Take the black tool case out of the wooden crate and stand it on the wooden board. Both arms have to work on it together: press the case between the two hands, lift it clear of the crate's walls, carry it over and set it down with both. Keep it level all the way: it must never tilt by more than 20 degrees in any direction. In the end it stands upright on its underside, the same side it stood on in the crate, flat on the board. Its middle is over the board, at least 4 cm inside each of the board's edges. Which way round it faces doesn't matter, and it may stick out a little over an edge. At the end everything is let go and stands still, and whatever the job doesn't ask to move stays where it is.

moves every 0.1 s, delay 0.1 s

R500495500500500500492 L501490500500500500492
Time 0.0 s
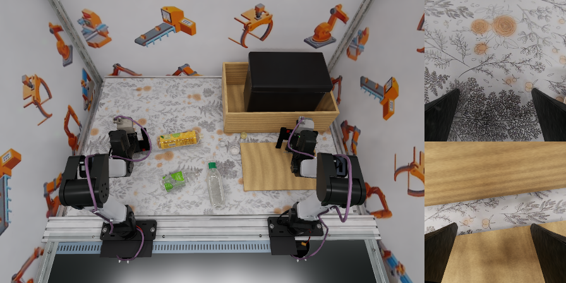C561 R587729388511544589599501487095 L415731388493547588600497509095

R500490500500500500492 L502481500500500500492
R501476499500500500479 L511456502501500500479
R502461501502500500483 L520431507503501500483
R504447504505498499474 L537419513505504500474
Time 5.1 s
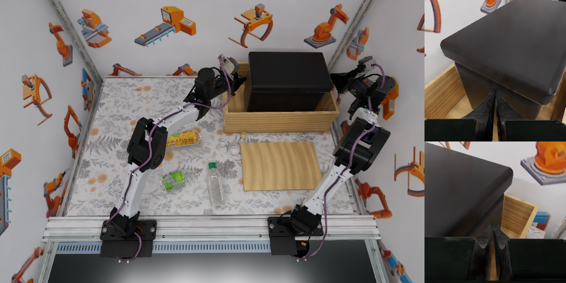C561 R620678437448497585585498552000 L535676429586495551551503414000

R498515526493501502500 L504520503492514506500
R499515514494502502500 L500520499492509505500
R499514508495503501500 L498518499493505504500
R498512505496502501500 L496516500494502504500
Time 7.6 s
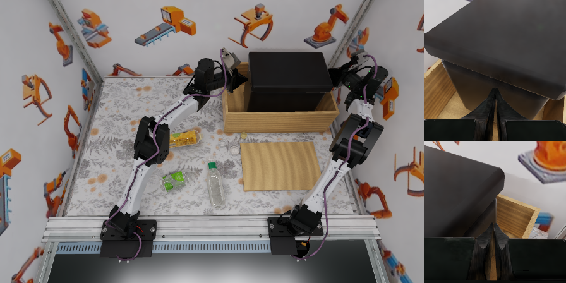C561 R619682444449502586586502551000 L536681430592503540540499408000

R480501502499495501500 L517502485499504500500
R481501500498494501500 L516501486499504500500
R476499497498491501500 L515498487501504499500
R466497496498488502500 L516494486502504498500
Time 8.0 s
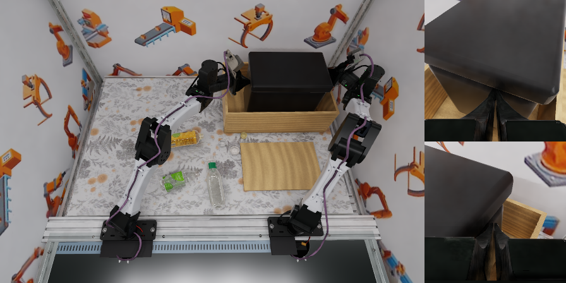C561 R616682445447502585585502553000 L539681427593503538538498407000

R452488492501482501500 L521476480507506495500
R438480489503476499500 L527458474512508492500
R430474487505473498500 L529446470515509489500
R423469485506470497500 L531434466518510487500
R418463483508468496500 L532423463521511485500
R412457481510465495500 L532411460524511483500
R407445477513464493500 L529400458528512481500
R401433473517463491500 L526390456531513479500
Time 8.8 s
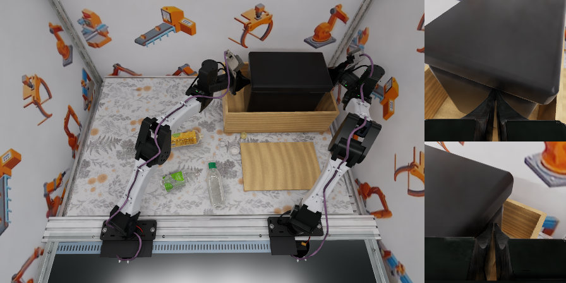C561 R616682445447502585585501553000 L539681427593503537537499407000

R393418466521465489500 L520385457532515479500
R386403460525466488500 L513381457534517479500
R379399457525469488500 L507380459535518479500
R374396455526469488500 L501380462535518480500
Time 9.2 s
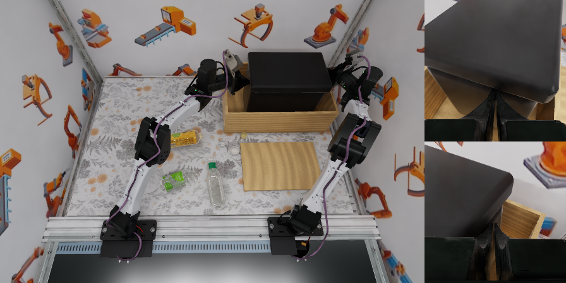C561 R614682444451501587587499549000 L537681427594503533533499406000

R373386454531470488500 L501373461537517479500
R374376454536471487500 L503367459539515478500
R381371454537471487500 L509362455540514477500
R387366454537471488500 L516357450541514476500
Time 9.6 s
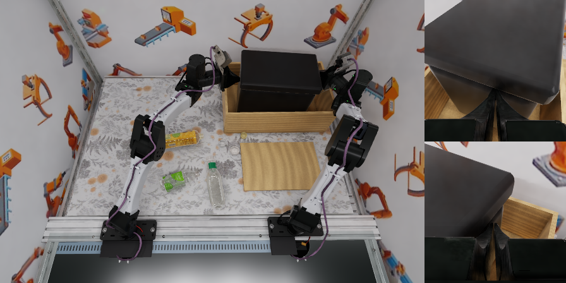C561 R606682441457501590590498543000 L527681431595503530530499405000

R390358453536466487500 L522351445542514475500
R392351451536462487500 L526344441543515474500
R398353454534459488500 L526332437545514471500
R402355457532457488500 L524321434546514469500
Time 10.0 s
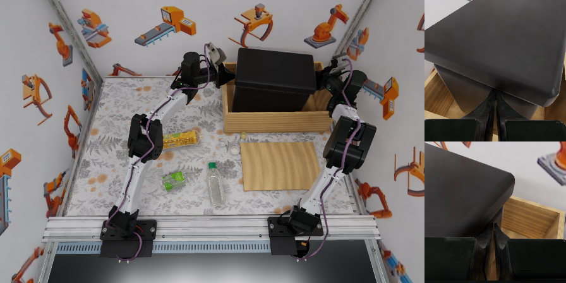C561 R603682440458503591591502542000 L525678433595501531531499405000

R404344457533456487500 L522313432546512467500
R406337455535456487500 L519307431545510465500
R406331450536457487500 L517306427545509463500
R406332445536458487500 L515309424543508462500
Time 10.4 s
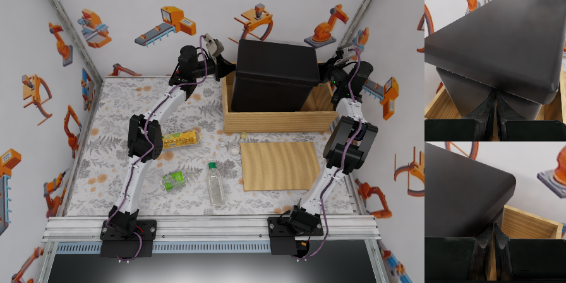C561 R603669442454499589589502546000 L524664434595491531532501405000

R405332442536462488500 L513315421541507462500
R405332440536465489500 L511319418538506461500
R405334437537468489500 L510326416537505461500
R405335434538470489500 L509333415535505460500
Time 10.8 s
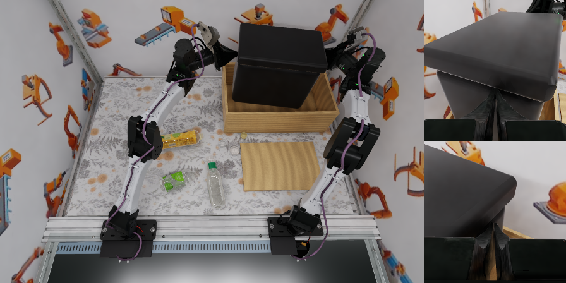C561 R602651443451492587587502549000 L523647433592477532533502406000

R403340426541468485500 L510349415534506463500
R401342419544467481500 L511363414532508465500
R402361413540464480500 L507376410531513468500
R403379407536461479500 L504384405529518471500
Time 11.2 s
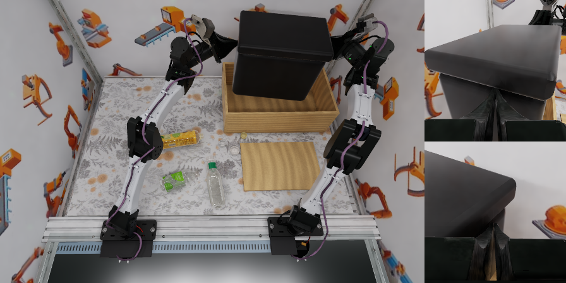C561 R601639441450485585586502551000 L522637432588465532535503406000

R402383392535459477500 L492371383533522472500
R400379378537459474500 L481359363536524473500
R404381371538463474500 L481370362532524477500
R407379365537468474500 L480373363530523478500
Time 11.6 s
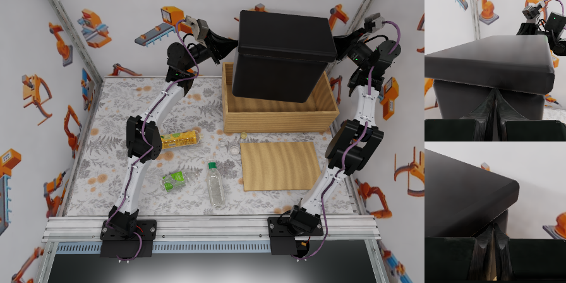C561 R600639435439483577578506563000 L522634423589459518520501402000

R413380359537475474500 L482377364527521479500
R419382358537482474500 L485384369524518479500
R427390357534489475500 L491396377518515483500
R434402362531495476500 L499407385513513486500
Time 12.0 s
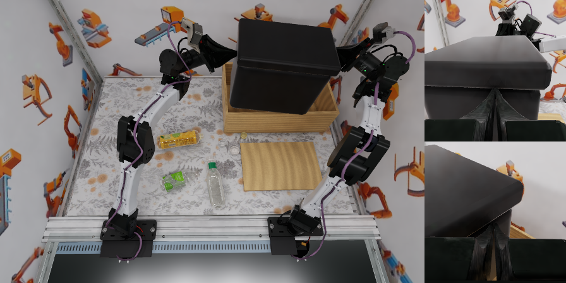C561 R597634414433484572573505569000 L519629405592460500502504400000

R439414367529499476500 L504415390512511488500
R442423373527502476500 L508421395512508489500
R445432382525504476500 L510427400511506489500
R446439390522506476500 L510431404510503490500
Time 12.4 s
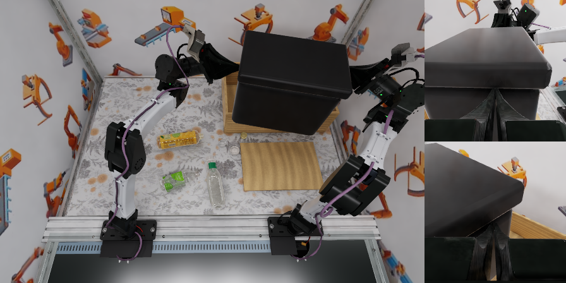C561 R600630387442486580581502559000 L521627386594468488488503401000

R446445403520508477500 L510436412511501490500
R445451413518509478500 L508439420512498491500
R445460428518508476500 L505442434513494489500
R445469440517507474500 L503445445515490487500
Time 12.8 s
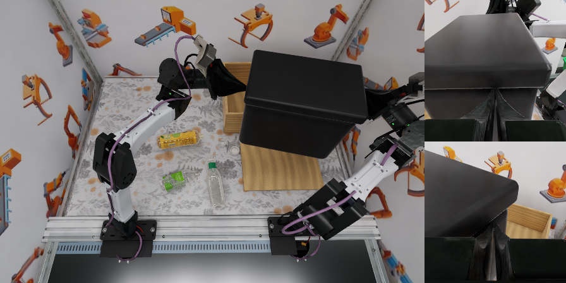C561 R604630367459487590591501542000 L525629368595478480479500402000

R450483454515504472500 L504451457517487484500
R455494464513503471500 L506456468519485482500
R462504474511501471500 L512461477521485479500
R468511480510500471500 L517464483524485477500
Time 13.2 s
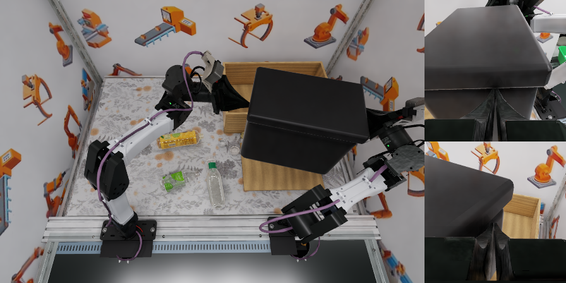C561 R607642360469489594595502531000 L528640362597485479479499402000

R470512483509499470500 L519462484525486476500
R471512483508498469500 L520460485526487475500
R470509485508496468500 L519456486526487474500
R469508488507494468500 L518454486527488473500
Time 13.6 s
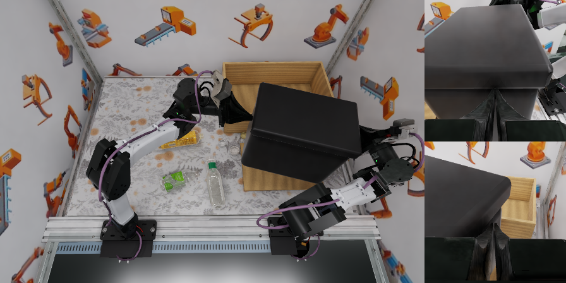C561 R612660357477492597597504524000 L532654361598490482482500402000

R467506491506491469500 L516450484527488472500
R466507493504489471500 L515444481527490472500
R464506494503486472500 L514438477527492472500
R463506495502485474500 L513432474528494471500
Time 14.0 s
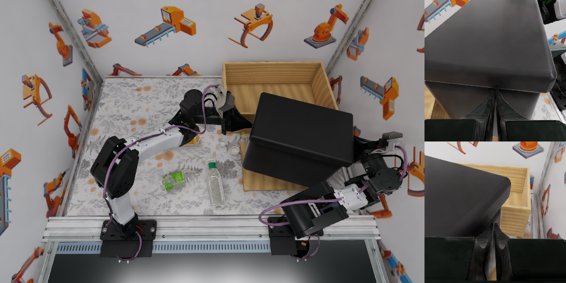C561 R613671356481492598598501520000 L534668364599494489489500401000

R463502495502485475500 L512426472529496471500
R463500496502484476500 L512423472529498470500
R463496496502484477500 L513419471528500471500
R463494496502484478500 L514418471528501471500
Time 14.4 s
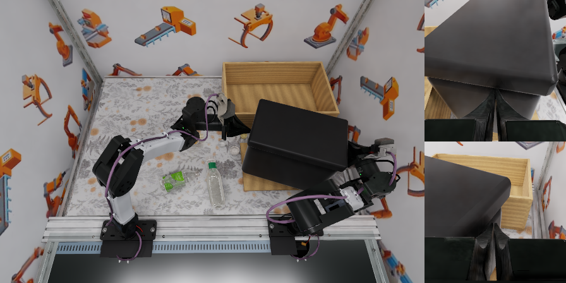C561 R613679356481493598598501519000 L534677364600497493493499400000

R463492496501484481500 L514422471526502473500
R463492496500483483500 L515427471523502476500
R465493496499483487500 L515440476518502480500
R467496496497484491500 L514455480513502486500
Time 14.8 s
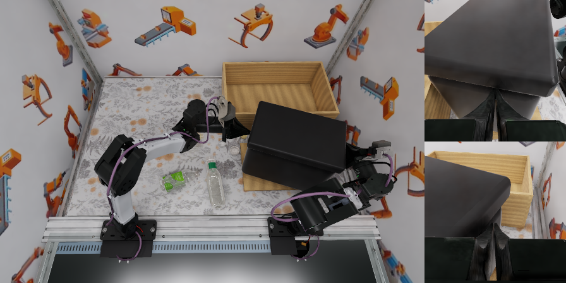C561 R613680356482493598598501518000 L534679365600497494494500400000

R472498496497487495500 L511472486507500491500
R478500497497490498500 L508490491502499496500
R486498498498494499500 L505496496500497498500
R493497499499498501500 L502502500498496500500
R493497499 L502502499499496500500
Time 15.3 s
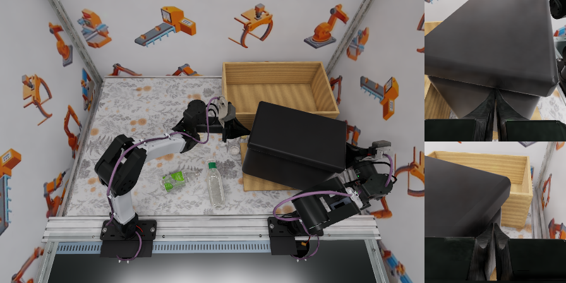C561 R613681356482493598598501519000 L534679365600498494494499400000

R492497499 L502502499499496500500
R492496499 L502499501500495499500
R492495499500497499500 L502499501500495499500
R492495499 L502499501500496499500
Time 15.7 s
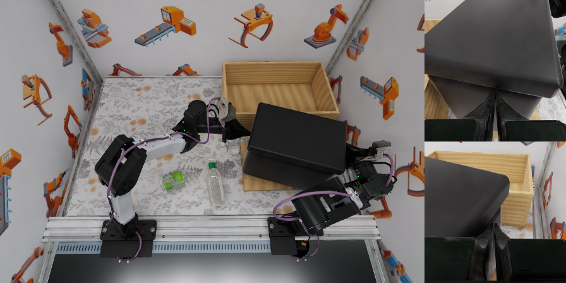C561 R613681356482493598598502519000 L534679364600498493493498400000

R492495499500497499500 L502499501500496499500
R492495499500497499500 L502499500500496499500
R492495499
R493495499 L500498498
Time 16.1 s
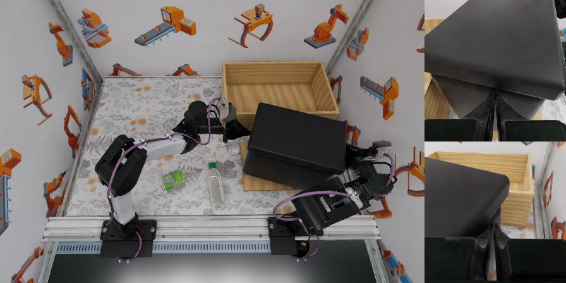C561 R613681356482493598598504519000 L535680365600498497497498400000

R493495499500498498500 L499496498
R494495499501498497500 L499496498
R494495500501498497500 L499495498
R495495500501498496500 L499495498
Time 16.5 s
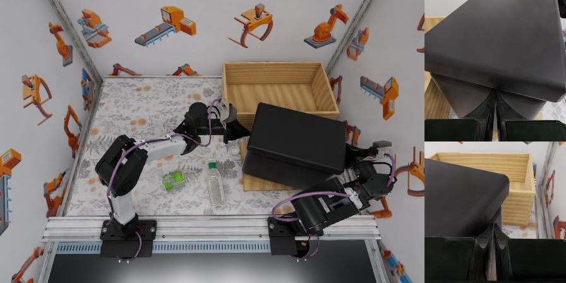C561 R613681356482493598598506519000 L535681365600498498498498400000

R495495500501498495500 L499495498
R495495500501498495500 L499495498
R495495500501498495500 L499495498
R495495500501498495500 L499495498
R495495500501498495500 L499495498
R495495500501498495500 L499495499
R495495500501498495500 L499495499
R495495500501498495500 L499495499
R501496500501501495500 L493496500
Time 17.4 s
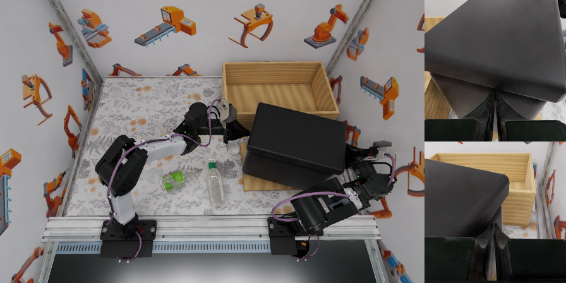C561 R613681356482493598598506519000 L535681365600498498498498400000

R506496499501504495500 L488496501500499499500
R522496497500512495514 L473495501500497499514
R538495496500521496507 L459494503501495499507
R552492493500528497533 L449490502501493499532
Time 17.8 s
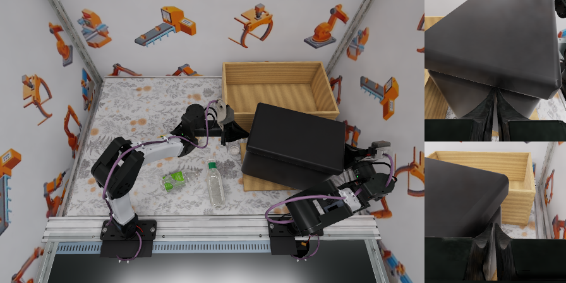C561 R613681355485494599599503515009 L529679363600497500500497400009

R563489490499534498526 L446490501501493500526
R567491487499536502540 L453491496500494501540
R565494485498536504537 L459493493499495502537
R555499485497531505540 L471501495497497503540
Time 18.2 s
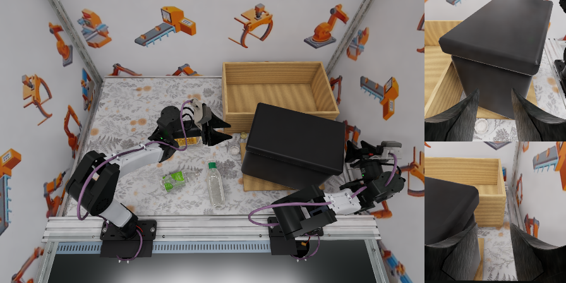C561 R624674353508493599600498492059 L513670362599492509509503400058

R547501486497526505536 L479510497494498505536
R537504488497520504522 L489519501492499506522
R531506490498515504509 L494524503491500506509
R527505491498513503500 L496523503492500506500
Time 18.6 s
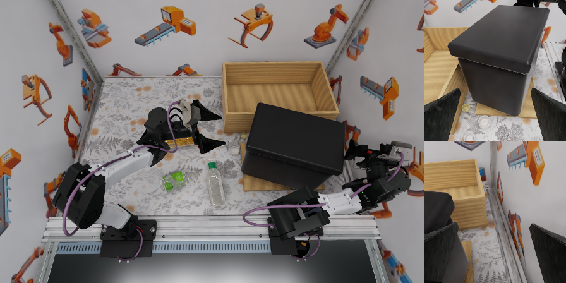C561 R630674352520494598598501480094 L509667360599492511511504401093

R525504491498511502500 L496521504493500505500
R524504492498511502500 L496521504493500505500
R523503492498510501500 L496520504493500505500
R519504494498508501500 L497518504494500505500
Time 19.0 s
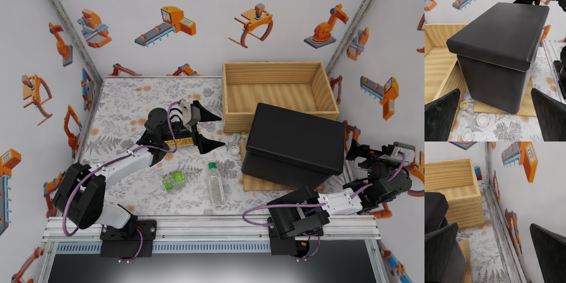C561 R633674351525495597597501475094 L508669360599493511511502401093

R513505496499506501500 L499514502496500504500
R507504498499503501500 L500511502497500503500
R503501499 L501507502
L501505502
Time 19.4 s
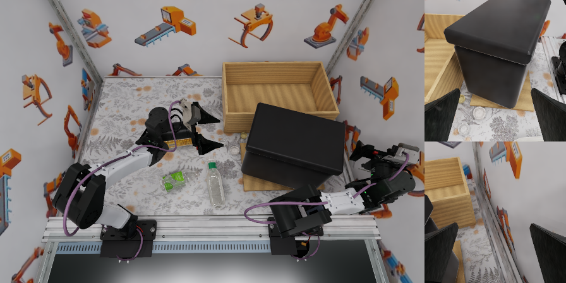C561 R636675350530496595595502470094 L508672360599497511511498401093

L501503502
L501502502
hold
hold
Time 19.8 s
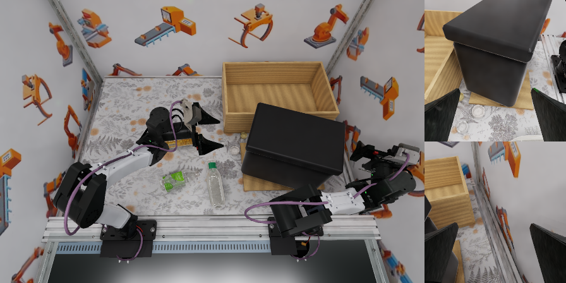C561 R636675350531497595595502470094 L508673361599498511511497401093

hold
L500498501
hold
hold
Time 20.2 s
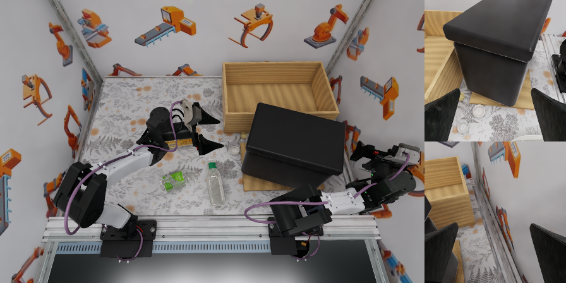C561 R636675350531496595595502470094 L508673361599498511511498401093

hold
hold
hold
hold
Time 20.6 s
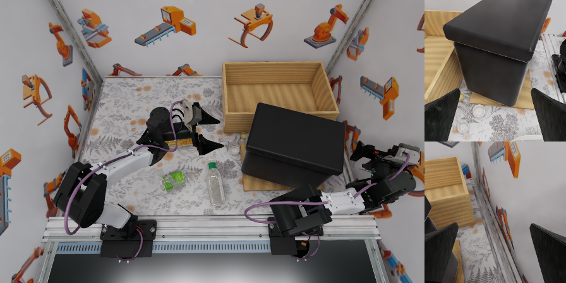C561 R636675350531496595595502470094 L508673361599498511511498401093

hold
hold
hold
hold
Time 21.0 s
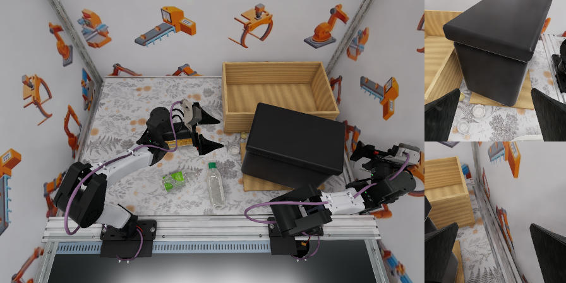C561 R636675350531496595595502470094 L508673361599498511511498401093

hold
hold
hold
hold
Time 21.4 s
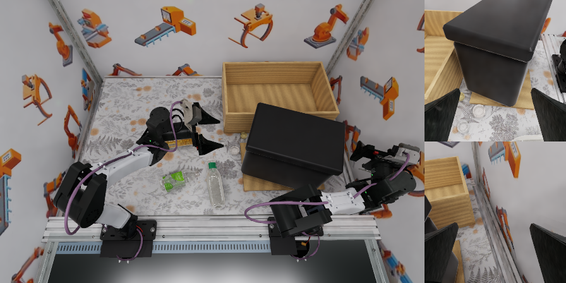C561 R636675350530496595595502470094 L508673361599498511511498401093

done
